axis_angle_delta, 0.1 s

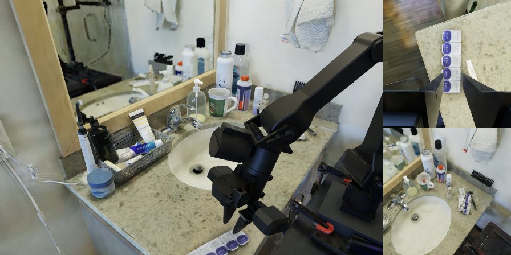R 204 236 67, 13 35 -93, 94 -34 0, 27. Camera 37 577 524, 54 -67 -51, -78 -62 -1

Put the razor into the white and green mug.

position: 0.7 -0.4 0.0; rotation: 0.02 0.00 -1.00 1.3; gripper: 2.8
